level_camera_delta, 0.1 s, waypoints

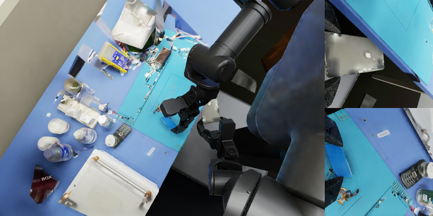R 26 846 95, -42 86 -28, -40 10 91, 59. L 213 924 126, -7 71 70, 100 1 9, 81. Camera 869, 0 98 18, 100 0 0

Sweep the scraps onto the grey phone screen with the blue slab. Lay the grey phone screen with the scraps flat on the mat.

R478496487500493502460 L501500498500498500459
